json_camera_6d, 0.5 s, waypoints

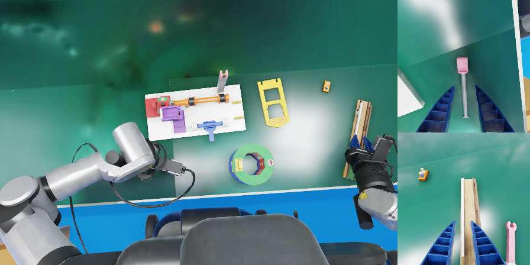R 537 23 1018, 20 -64 74, 97 25 -4, 26. L -153 112 1032, 4 26 96, -21 94 -25, 34. Camera 1071, 0 -15 -99
{"right": {"position": [0.537, 0.023, 1.018], "rotation": [0.162, -0.723, -0.672, 0.966, 0.255, -0.042], "gripper": 0.026}, "left": {"position": [-0.153, 0.112, 1.032], "rotation": [0.976, 0.196, -0.091, -0.212, 0.945, -0.250], "gripper": 0.034}}

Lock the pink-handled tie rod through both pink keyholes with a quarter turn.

{"right": {"position": [0.537, 0.022, 1.018], "rotation": [0.151, -0.718, -0.680, 0.969, 0.245, -0.044], "gripper": 0.026}, "left": {"position": [-0.151, 0.115, 1.050], "rotation": [0.977, 0.197, -0.088, -0.213, 0.943, -0.257], "gripper": 0.017}}
